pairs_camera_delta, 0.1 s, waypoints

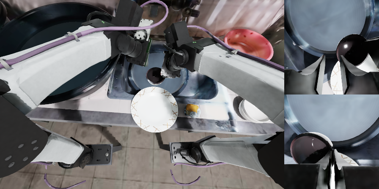R 105 -93 535, -6 -10 99, 97 21 8, 3. L 6 -142 500, 44 -13 89, 85 37 -37, 28. Camera 752, 2 -39 -92

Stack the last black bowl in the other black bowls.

R: position x=+40 y=-8 z=-18 rotation rx=+3.6 ry=-1.2 rz=-0.4 grip=-3 | L: position x=-39 y=+12 z=-49 rotation rx=-0.6 ry=-0.5 rz=-0.7 grip=+1
